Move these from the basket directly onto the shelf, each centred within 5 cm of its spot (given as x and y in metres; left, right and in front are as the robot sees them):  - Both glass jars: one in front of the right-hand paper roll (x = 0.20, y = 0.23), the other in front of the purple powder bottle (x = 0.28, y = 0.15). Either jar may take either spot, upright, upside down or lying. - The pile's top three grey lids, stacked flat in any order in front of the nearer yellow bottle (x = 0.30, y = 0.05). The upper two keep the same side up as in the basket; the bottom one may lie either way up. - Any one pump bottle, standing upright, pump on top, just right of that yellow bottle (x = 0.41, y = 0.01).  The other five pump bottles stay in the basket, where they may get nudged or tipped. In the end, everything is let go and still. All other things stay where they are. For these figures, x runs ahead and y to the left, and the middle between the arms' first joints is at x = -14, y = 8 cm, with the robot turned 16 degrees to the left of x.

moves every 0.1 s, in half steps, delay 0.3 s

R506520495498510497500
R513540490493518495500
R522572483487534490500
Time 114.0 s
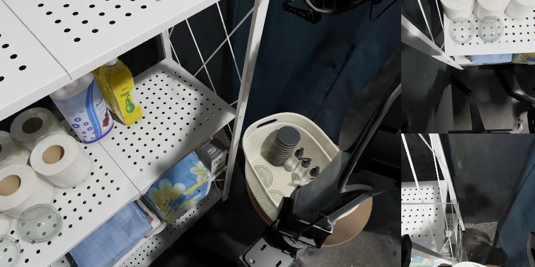C557 R546573376442554561574503567098 L427575242470588536575499566098

R534580481487546487500
R539588482486554483500
R541588488486558483500
R545590492486560483500
R549592494486564483500
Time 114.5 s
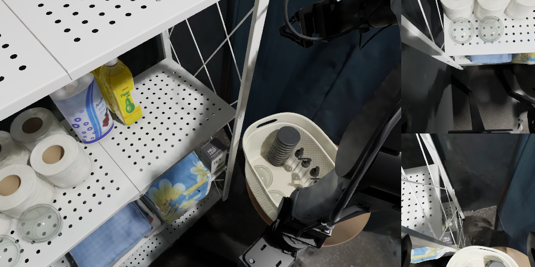C557 R548587371453563562583508555098 L427575242470588536575499566098

R552592492486566486500
R552590492486566488500
R552588492487566490500
R549588492487566490500
R547590488487566493500
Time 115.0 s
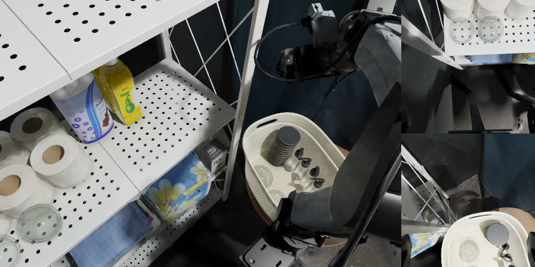C557 R553611365481577561597506522098 L427575242470588536575499566098

R547596488483566495500
R546604487483566498500
R543604484482566499500
R540604483484566502500
R538602483486566501500
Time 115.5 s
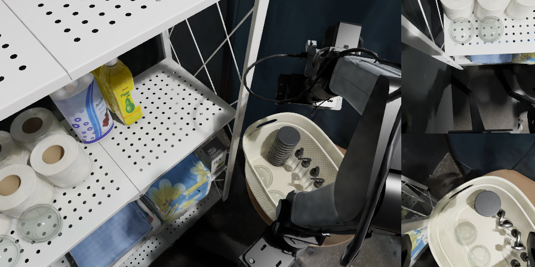C557 R560632360505586550599504485098 L427575242470588536575499566098

R536602481487564503500
R535602480487564506500
R532586485491556505500
R530572489494550505500
R523538497500534500500
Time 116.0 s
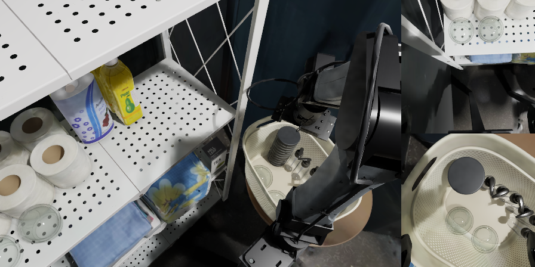C557 R565655354517594530586501449098 L427575242470588536575499566098

R520516502503522498500
R516500508505512496500
R514498504502508496500
R513500500501506494500
R511500501499504496500
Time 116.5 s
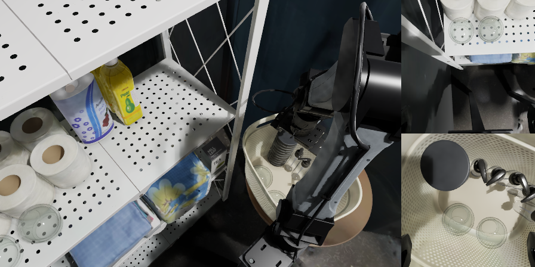C557 R568666352518596521573501432098 L427575242470588536575499566098

R511500501499504496500
R510500500499504496500
R510500500499504496500
R510500500499504496500
R510500500499504496500
R510500500
R510500500
R508500501
R506502501
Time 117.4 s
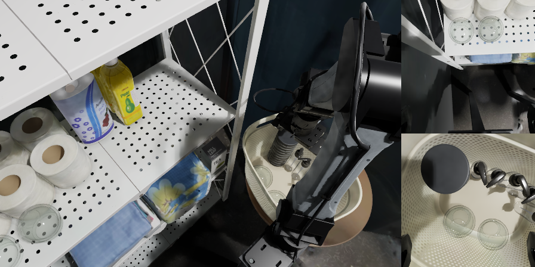C557 R568666352519596522572502431098 L427575242470588536575499566098

R504502502
R504502502
hold
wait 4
R501498504
R501498504
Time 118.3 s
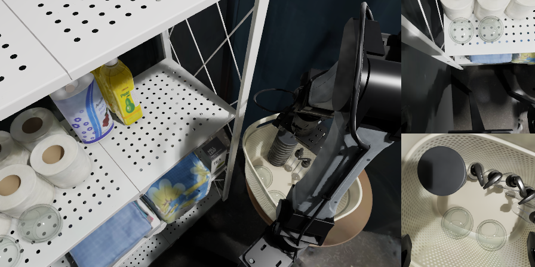C557 R569666352520596521571500430098 L427575242470588536575499566098

hold
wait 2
R501516504503480498500
R501530507508460497500
R502540509509444495500
R496540508511432494500
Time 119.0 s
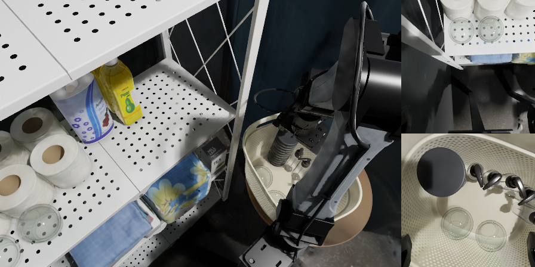C557 R569666353521595521571500430098 L427575242470588536575499566098

R493532521515426496500
R492526529519424495500
R492526532522422495500
R490526529523422497500
R490530539524420499500
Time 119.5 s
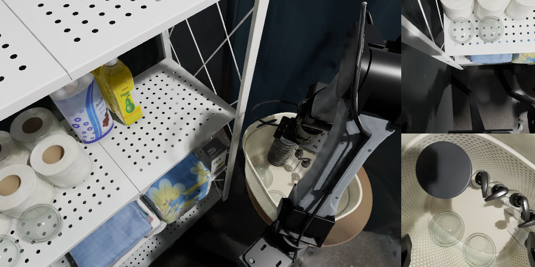C557 R571674353516594530588500453098 L427575242470588536575499566098

R492530547526420497500
R489536554524430499500
R488538558524440499500
R482540555518460501500
R478540546512474503500
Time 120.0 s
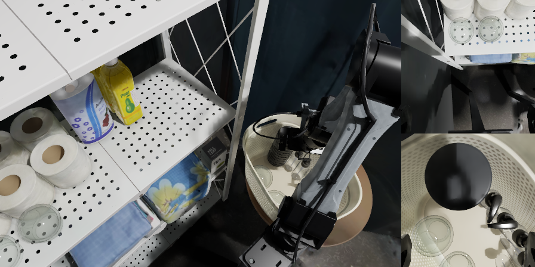C557 R573682356503591541600501491098 L427575242470588536575499566098

R479540542508484501500
R485540540508490501500
R481544538506490501500
R483546534504492502500
R484540531502492503500
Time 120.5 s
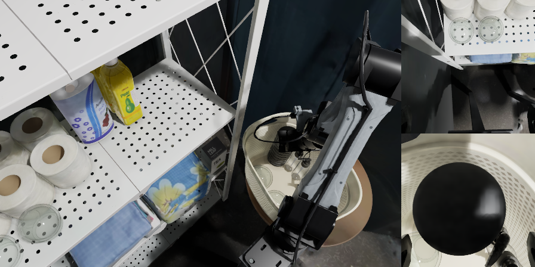C557 R574692364497588547600500507098 L427575242470588536575499566098

R483534526504492505500
R482520516502494506500
R481510508502494506500
R478504502502494506500
R478502502502494506500
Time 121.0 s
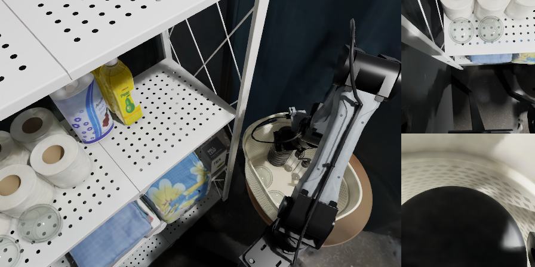C557 R574701370496588547600499509098 L427575242470588536575499566098

R478500502502494506500
R478500502502494506500
R480500503502494506500
R478502502502494506500
R478502502502494506500
R478500502502494506500
R478502502502494506500
R478502502502494506500
R478502502502494506500
R478502502502494506500
R478500502502494506500
R481500502501496504500
R484500500
R489500499
R492500499
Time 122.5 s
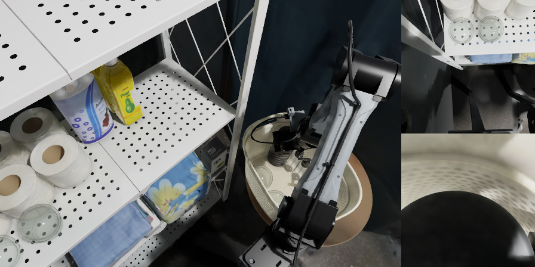C557 R574702371495588548599500510098 L427575242470588536575499566098

R490500497
R490500497
R488500497
R485500497
R485500497500498503494
R486502496500498503494
R489502493500498503488
R491502492500498503488
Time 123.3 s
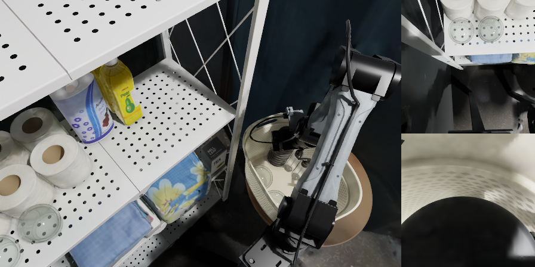C557 R573702371495587548599500511097 L427575242470588536575499566098

R491502492500498503488
R490502490498498504488
R490502490498498504488
R490504490498498504488
R490504490498498504494
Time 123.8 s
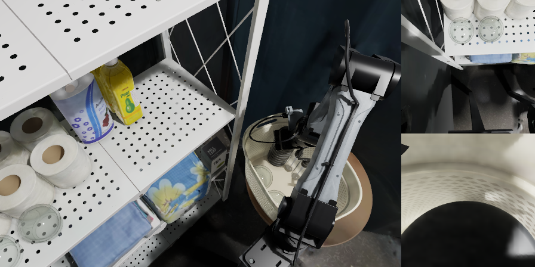C557 R572701372495587549599500511079 L427575242470588536575499566098

R490504490498498504494
R490480490498498504494
R491456492500498503504
R490426490
R493398501
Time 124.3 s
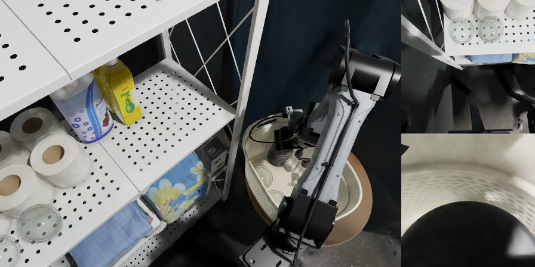C557 R572701372495587549599500511077 L427575242470588536575499566098

R481374492507498499500
R464368470509496498500
R438380432503494500500
R425392414
R422398411501496502500
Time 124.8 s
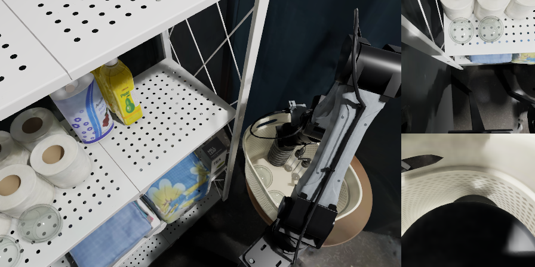C557 R570689368494588548599501511077 L427575242470588536575499566098

R422398414503496500500
R418400419
R413406419502498499500
R404414420
R399424417493504501500
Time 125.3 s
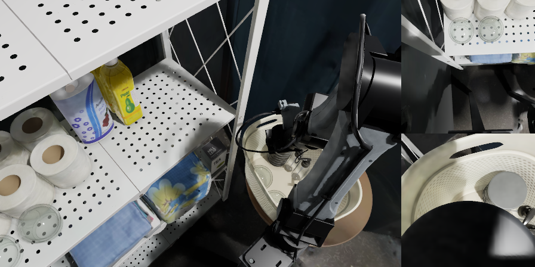C557 R554667350491587549599501517077 L427575242470588536575499566098

R394436424487508500500
R394444428484512500500
R396450449483516498500
R395440481492520496500
R389442508500522497500
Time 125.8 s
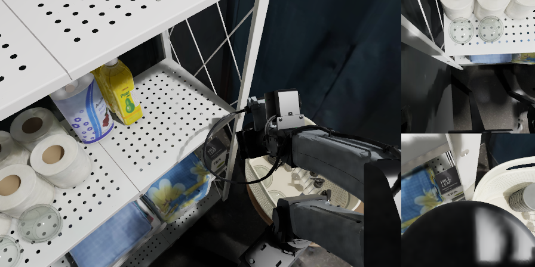C557 R528648338484584551596501529077 L427575242470588536575499566098

R383450523503522498500
R382464535507522499500
R378470543510520500500
R378480548512516503500
R377486551512512503500
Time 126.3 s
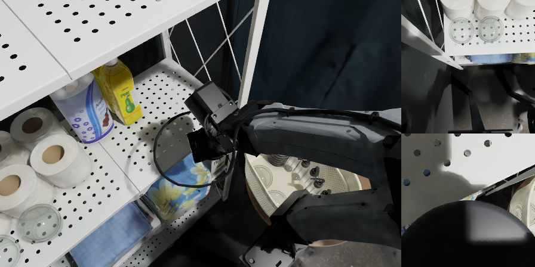C557 R501642332485589542595501532077 L427575242470588536575499566098

R387494551512510503500
R393498552514508504500
R422502544514508504500
R447506537514506504500
R474506531514506504500
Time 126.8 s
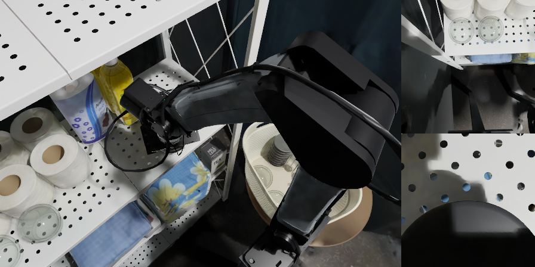C557 R475644338488590541596500529077 L427575242470588536575499566098

R481506531514506504500
R486500524511504504500
R492498516508504501500
R497498510
R499498508
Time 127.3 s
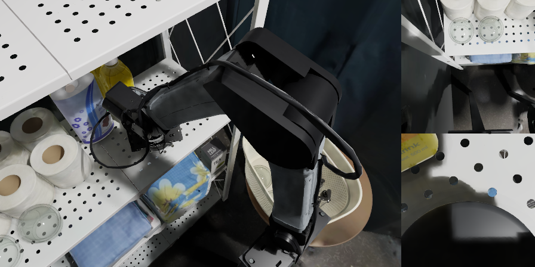C557 R467649343487589544596501527077 L427575242470588536575499566098

R499498508
R501498507
R501498507
R499498506
R499498506
R499498506
R499498506
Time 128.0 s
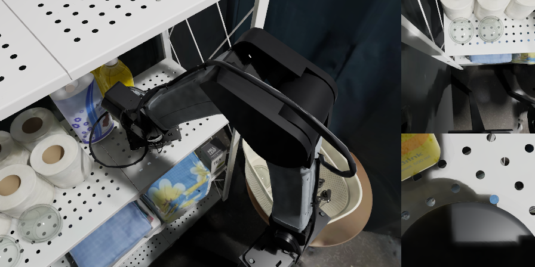C557 R466649344487588546596500527077 L427575242470588536575499566098

R499498506
R501498504
R502498503
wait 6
R501498502502500499521
R501500502502500499521
R500498500500500500514
hold
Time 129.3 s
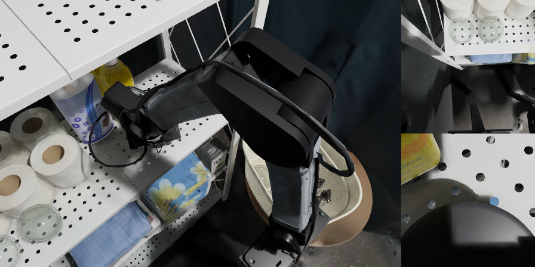C557 R466649344487587547597500526081 L427575242470588536575499566098

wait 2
R503476488
R505454478500498503500
R510420461501500504500
R517388451502500506500
R561396452501512507500
R606422454495524504500
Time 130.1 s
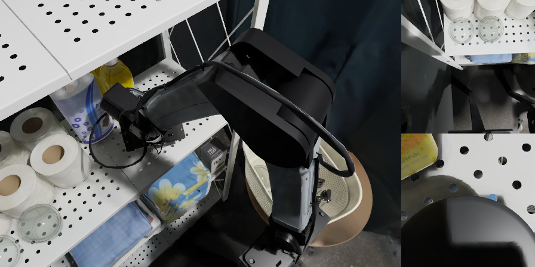C557 R466648343488588547597499526097 L427575242470588536575499566098

R651462462490536500500
R675490463486540496500
R681508474485546497500
R674514475486546498500
R666526478486546501500
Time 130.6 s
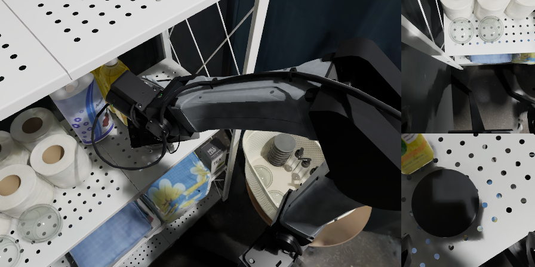C557 R479631335486586549598506517097 L427575242470588536575499566098

R661536477486546501500
R656546478484546502494
R649550479484546502494
R643556484484544502488
R634560489485542504488
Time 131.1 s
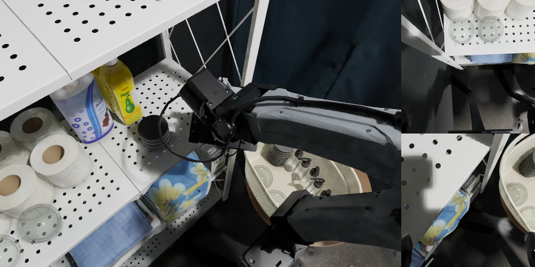C557 R513634335503588547598506482096 L427575242470588536575499566098

R625566493489542506488
R617570499492542506488
R608576501495544507488
R603576505499546506488
R593574505505548503488
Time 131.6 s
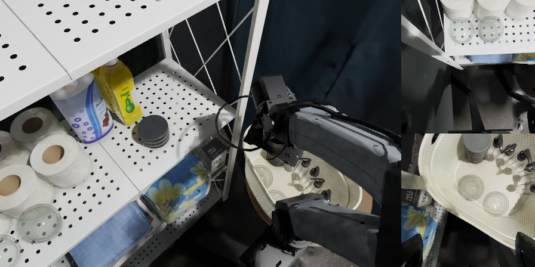C557 R545646333520592533582502443076 L427575242470588536575499566098

R587574507510550500488
R577572503513552494489
R573570499515556490494
R567568491517560486500
R563566483516564482500
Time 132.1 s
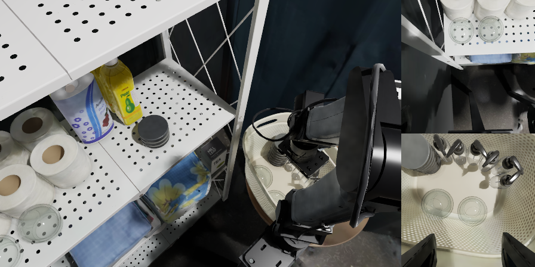C557 R567663330528594516556497417054 L427575242470588536575499566098

R557564475515566480500
R553562471515568478500
R550554473514564476500
R547548478513560477500
R538524493514542482500
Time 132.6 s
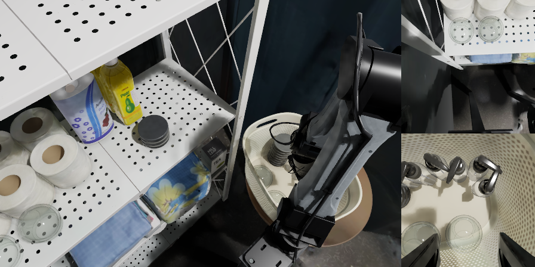C557 R577680324539592504522495403050 L427575242470588536575499566098

R527506499510528487500
R515494496507514492500
R508496491502508496500
R504496486499506498500
R502498483
